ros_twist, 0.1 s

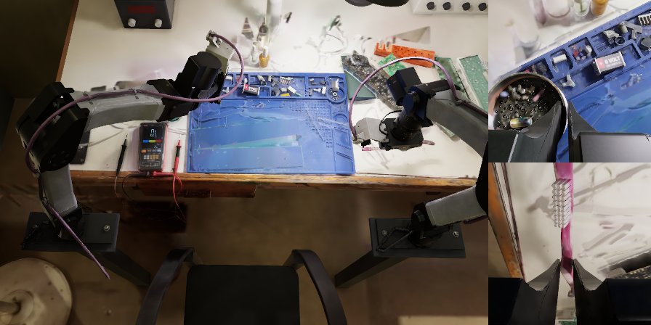R 219 -402 52, 1 2 -100, 100 9 1, 13. L 368 77 106, 78 -35 -53, -45 -89 -7, 7. Camera -251 6 1006, 40 0 -92, 2 -100 1

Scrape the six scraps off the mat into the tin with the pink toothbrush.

right_twist: {linear: {x: 0.002, y: -0.022, z: -0.029}, angular: {x: 0.04, y: -0.02, z: -0.02}}
right_gripper: {position: 0.000}
left_twist: {linear: {x: 0.132, y: 0.024, z: -0.001}, angular: {x: -0.04, y: 0.00, z: 0.08}}
left_gripper: {position: 0.000}
